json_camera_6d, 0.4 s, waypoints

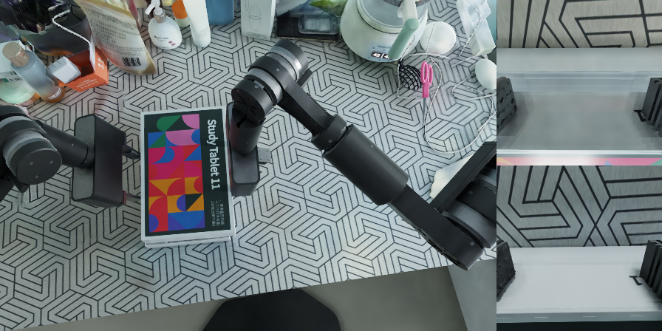R -22 7 801, -9 33 94, 8 94 -32, 80. L -221 21 796, 34 26 90, -9 -95 30, 80. Camera 840, 0 -31 -95
{"right": {"position": [-0.022, 0.007, 0.801], "rotation": [0.992, -0.050, 0.115, 0.085, 0.944, -0.318], "gripper": 0.080}, "left": {"position": [-0.221, 0.021, 0.796], "rotation": [-0.935, 0.184, 0.303, -0.089, -0.949, 0.303], "gripper": 0.080}}

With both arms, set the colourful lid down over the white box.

{"right": {"position": [-0.029, 0.007, 0.800], "rotation": [0.992, -0.056, 0.116, 0.091, 0.944, -0.318], "gripper": 0.080}, "left": {"position": [-0.225, 0.023, 0.796], "rotation": [-0.934, 0.193, 0.299, -0.097, -0.946, 0.309], "gripper": 0.080}}
